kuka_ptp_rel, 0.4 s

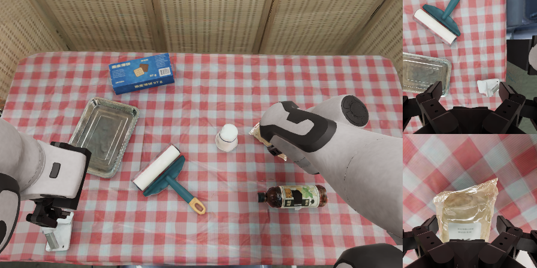R joints -1 26 0 -128 35 159 49, 568 -242 39, 15 21 -97, -81 59 0, 85. L joints 0 -41 -1 -155 0 113 46, 324 245 301, -1 1 -100, -100 3 1, 85. Camera 253 -19 860, 35 2 -94, 8 -100 1

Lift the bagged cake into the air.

R: PTP_REL {A1 -0.07, A2 -0.16, A3 0.08, A4 -0.14, A5 0.35, A6 0.02, A7 -0.29}
R: GRIP(69.0)
